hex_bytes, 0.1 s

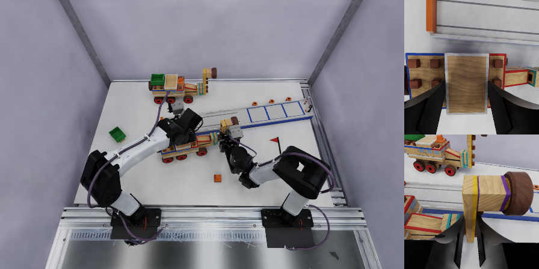R 75 823 499, -23 1 97, 97 1 23, 16. L -105 817 474, -13 77 63, 97 -2 23, 63. Camera 960, -2 86 51, 100 2 0

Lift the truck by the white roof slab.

8077FB807800800800FFF800800800800800800BD8
